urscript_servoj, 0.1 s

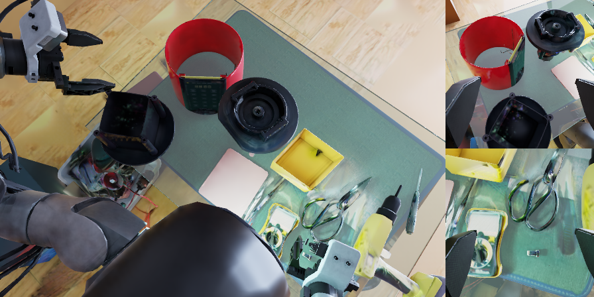R joints -8 -36 -8 -50 89 79 -44, 213 -133 145, 62 23 -75, 33 -94 -2, 82. L joints 53 66 95 -4 -50 46 -80, 153 353 332, 74 -37 -57, -44 -90 2, 82. Camera 100 25 765, 20 19 -96, 70 -71 0
servoj([-0.1470, -0.6301, -0.1443, -0.8690, 1.5489, 1.3846, -0.7599]) # right
rq_move(0) # right
servoj([0.9213, 1.1450, 1.6560, -0.0768, -0.8777, 0.7954, -1.3940]) # left
rq_move(0) # left

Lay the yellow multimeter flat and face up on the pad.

servoj([-0.3003, -0.4994, 0.2079, -0.6413, 1.6724, 1.3544, -1.1706]) # right
